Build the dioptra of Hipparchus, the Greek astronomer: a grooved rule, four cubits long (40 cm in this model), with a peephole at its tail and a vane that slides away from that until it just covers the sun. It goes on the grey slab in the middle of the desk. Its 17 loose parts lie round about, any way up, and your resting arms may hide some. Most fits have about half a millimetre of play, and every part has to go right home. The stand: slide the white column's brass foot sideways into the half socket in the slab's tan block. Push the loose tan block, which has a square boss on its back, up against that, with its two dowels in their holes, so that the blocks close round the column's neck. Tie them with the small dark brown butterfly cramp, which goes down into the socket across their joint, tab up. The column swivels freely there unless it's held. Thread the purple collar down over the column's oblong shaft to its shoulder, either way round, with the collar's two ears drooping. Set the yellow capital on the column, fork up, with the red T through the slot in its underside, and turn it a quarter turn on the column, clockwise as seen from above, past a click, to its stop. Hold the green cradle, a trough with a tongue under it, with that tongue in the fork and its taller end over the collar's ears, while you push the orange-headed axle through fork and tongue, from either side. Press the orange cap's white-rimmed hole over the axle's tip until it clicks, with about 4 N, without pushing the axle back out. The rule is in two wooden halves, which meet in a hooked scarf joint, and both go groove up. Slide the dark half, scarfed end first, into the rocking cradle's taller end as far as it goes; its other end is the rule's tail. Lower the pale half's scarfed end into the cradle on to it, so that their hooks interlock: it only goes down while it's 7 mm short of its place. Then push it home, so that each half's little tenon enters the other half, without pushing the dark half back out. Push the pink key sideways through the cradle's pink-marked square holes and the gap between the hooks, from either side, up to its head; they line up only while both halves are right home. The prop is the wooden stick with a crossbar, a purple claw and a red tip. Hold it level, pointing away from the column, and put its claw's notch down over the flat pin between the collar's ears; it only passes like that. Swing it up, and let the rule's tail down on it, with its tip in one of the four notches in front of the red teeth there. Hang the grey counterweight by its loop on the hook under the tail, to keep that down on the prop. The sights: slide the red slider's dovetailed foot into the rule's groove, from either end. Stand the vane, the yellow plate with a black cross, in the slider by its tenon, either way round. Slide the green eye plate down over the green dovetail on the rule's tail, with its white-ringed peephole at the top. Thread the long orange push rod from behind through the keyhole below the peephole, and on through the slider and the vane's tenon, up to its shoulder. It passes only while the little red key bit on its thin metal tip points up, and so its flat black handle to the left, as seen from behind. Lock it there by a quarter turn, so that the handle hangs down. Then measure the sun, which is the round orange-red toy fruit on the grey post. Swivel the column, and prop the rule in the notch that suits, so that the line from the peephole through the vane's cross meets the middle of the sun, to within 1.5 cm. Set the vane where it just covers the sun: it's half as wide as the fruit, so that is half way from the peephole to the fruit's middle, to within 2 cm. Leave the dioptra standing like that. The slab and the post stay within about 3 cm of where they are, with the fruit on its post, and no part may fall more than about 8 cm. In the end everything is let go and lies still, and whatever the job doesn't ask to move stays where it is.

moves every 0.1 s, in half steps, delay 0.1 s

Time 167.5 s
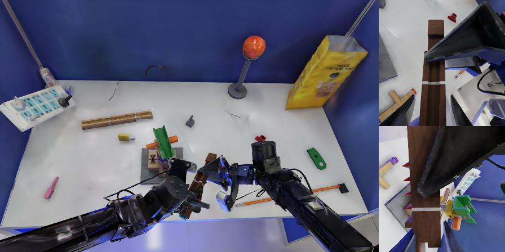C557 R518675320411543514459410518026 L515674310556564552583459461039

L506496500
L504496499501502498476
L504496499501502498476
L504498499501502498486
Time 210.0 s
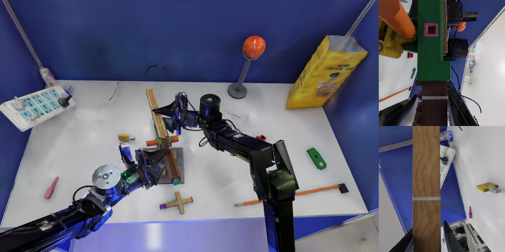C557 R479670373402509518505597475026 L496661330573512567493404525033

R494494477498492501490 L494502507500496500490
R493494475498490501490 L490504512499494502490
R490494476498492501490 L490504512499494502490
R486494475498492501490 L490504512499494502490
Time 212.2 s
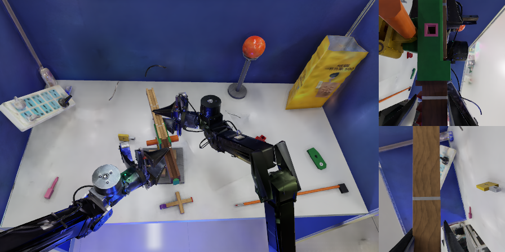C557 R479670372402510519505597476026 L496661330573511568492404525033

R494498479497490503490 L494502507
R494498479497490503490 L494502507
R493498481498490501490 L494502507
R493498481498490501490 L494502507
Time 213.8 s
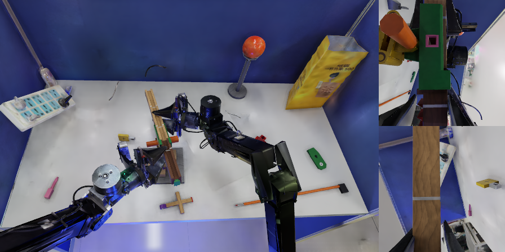C557 R478670369401509513505596474026 L494662333568514572492404526044

R510500522502512499490 L520486481503514497500
R510500522502512499490 L520486481503514497500
R508500521502512499490 L518486482503514497500
R506500516502510499490 L514488487503510497500
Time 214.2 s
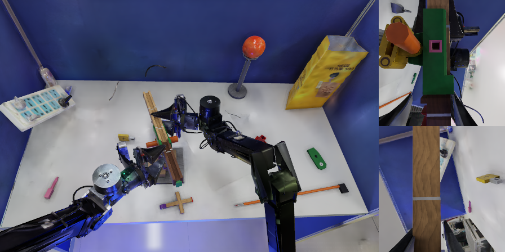C557 R479670370402509516505596474026 L495662331571513570492404526046

R503498511502506501490 L509490492503506497500
R503498505 L503492497
R501498504 L487494486
R499498502 L472496473
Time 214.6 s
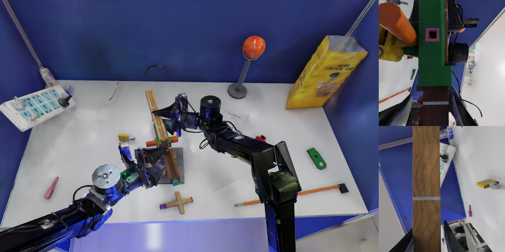C557 R479670371402509518505597475026 L495660330573511568491403525046

L451508475503496511500
L436522483504494520500
L423540506510490538500
L418554522514490550500
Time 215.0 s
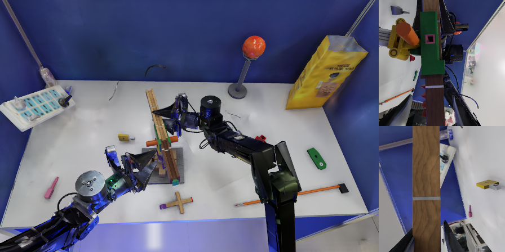C557 R479670371402509518505597475026 L484661327569514571500402520046

L414562531516490559500
L412564530515492563500
L407562525513496562500
L405562518509498561500
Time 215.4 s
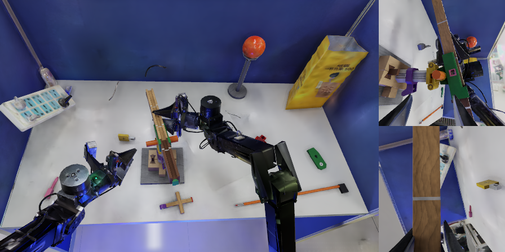C557 R479670371402509518504597475026 L467671334555530578534407512046

L405560510507500561500
L405560503505502562500
L403560496501504561496
L403558490499506560500
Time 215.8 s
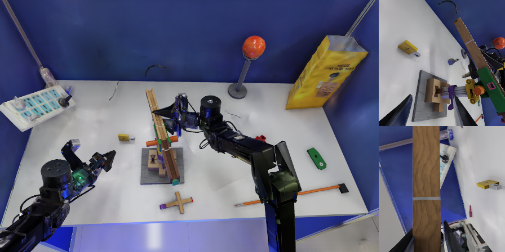C557 R479670371402509518504597475026 L448681336540544580565424509045

L404556480498510558500
L404552474494512557500
L406552464490514553500
L411552457489516553500
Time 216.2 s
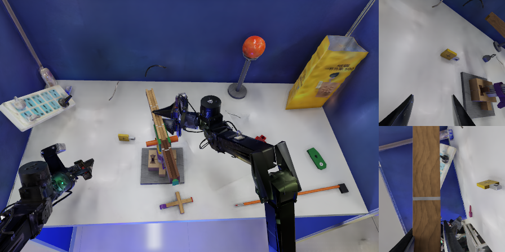C557 R479670371402509518504597475026 L428690332526558577587451508043

L415548450489520551500
L416548444488522549500
L426546434485526544500
L433544430484526539500
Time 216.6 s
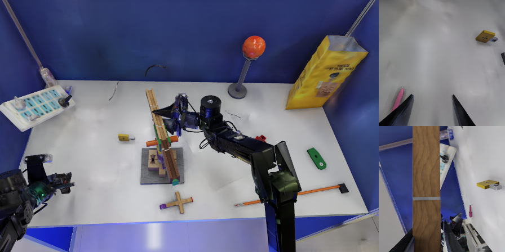C557 R479670371402509518504597475026 L410697323514568572598480501043

L454534436485524529500
L468528445487522521500
L477522451489520517500
L476520453491520516500
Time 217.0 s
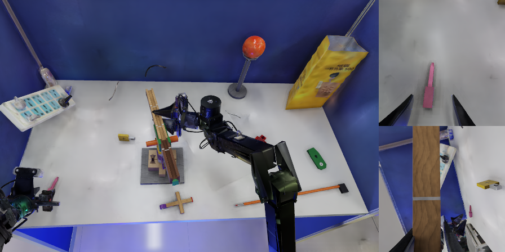C557 R479670371402509518504597475026 L401701313509575565599497490043

L490514470493514508500
L503508484498508501500
L508506494
L507506496
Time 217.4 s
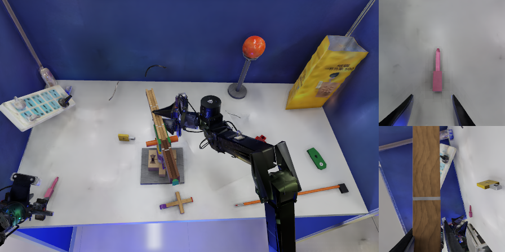C557 R479670371402509518504597475026 L399702310508577564599502485043

L508506494
L508506494
L506504495
L503504497
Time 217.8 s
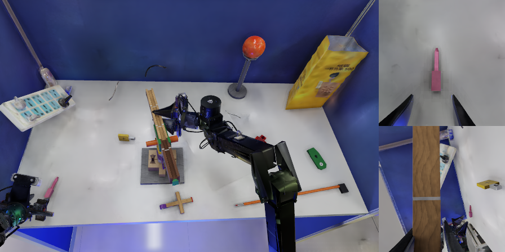C557 R479670371402509518504597475026 L399703310509577564599501484043

L503502497
hold
hold
hold
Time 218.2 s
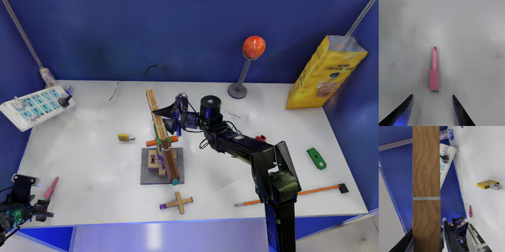C557 R479670371402509518504597475026 L400703309510577563599500484043

hold
L502514513
L503530524
L502534530
L495528530501496504500
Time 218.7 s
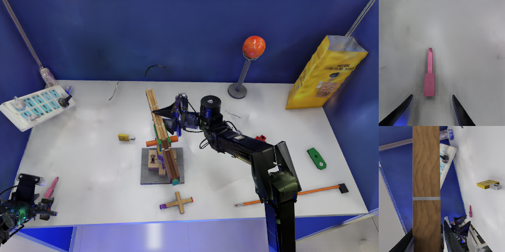C557 R479670371402509518504597475026 L401708312512577563598499482043

L495522526501496504500
L492518521501496504500
L493510510
L492502506
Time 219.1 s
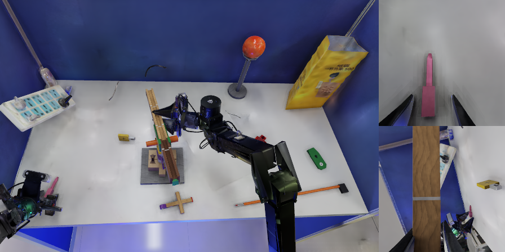C557 R479670371402509518504597475026 L401711316511577563599500483043

L495500503499496502463
L495500503499496502463
L493500502499496502477
L493500502499498502493
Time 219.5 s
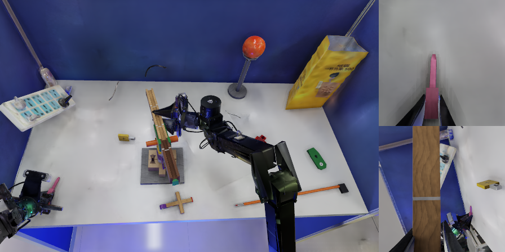C557 R479670371402509518504597475026 L401711316511577563599500484013

L496500501499498502493
L496500501499498502493
L496468499
L498436499
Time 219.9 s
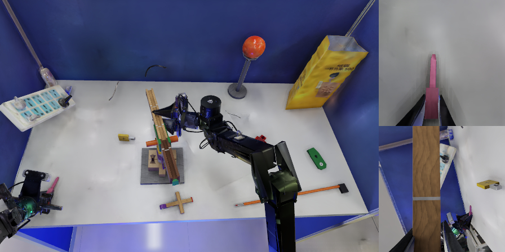C557 R479670371402509518504597475026 L401709316509577563599501485013

L502450499
L506486493
L507504492
L503502497
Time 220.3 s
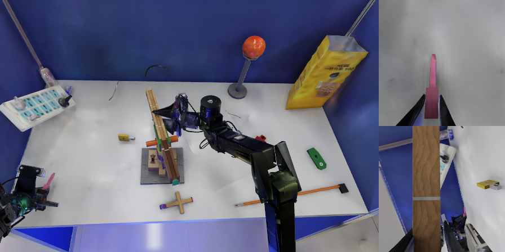C557 R479670371402509518504597475026 L401703316509577563599501485013

L501500498
hold
L520474525499516496490
L539446551498532493490
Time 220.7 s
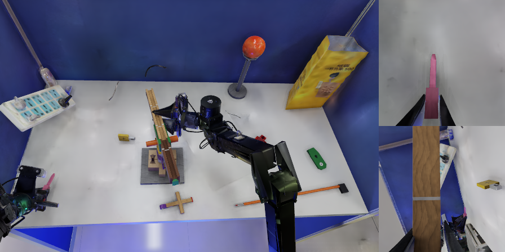C557 R479670371402509518504597475026 L401702317510578562599500483013

L557430563497542491490
L566434553493544489490
L571436542493542489490
L575434537495542490490
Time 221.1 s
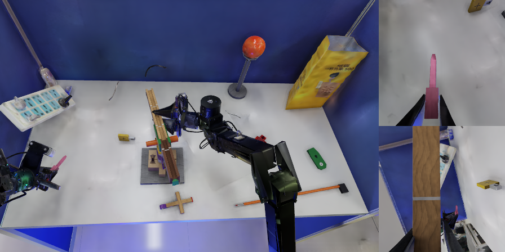C557 R479670371402509518504597475026 L411688330529578555591496458013

L581436530495542488490
L584436527493544488490
L589444522493544488490
L594450520493546488490
